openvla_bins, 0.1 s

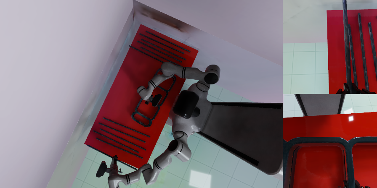R 71 55 1279, 19 21 96, -51 86 -9, 18. L -215 504 1179, -18 -4 98, 44 -90 4, 11. Camera 1326, 0 -4 -100

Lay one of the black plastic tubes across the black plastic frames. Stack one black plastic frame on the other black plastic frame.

128 128 128 128 128 128 142 128 128 128 128 128 128 0
